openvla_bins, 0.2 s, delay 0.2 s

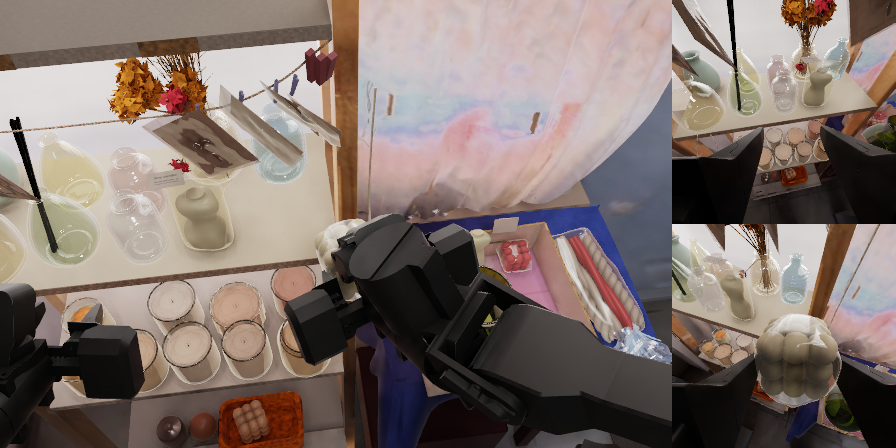R 21 44 607, -37 -29 88, 89 -40 24, 59. L -255 85 554, 4 -42 91, 100 2 -4, 52. Camera 649, -2 -57 -82

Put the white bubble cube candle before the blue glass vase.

118 122 135 133 125 130 90 128 128 128 128 128 128 154
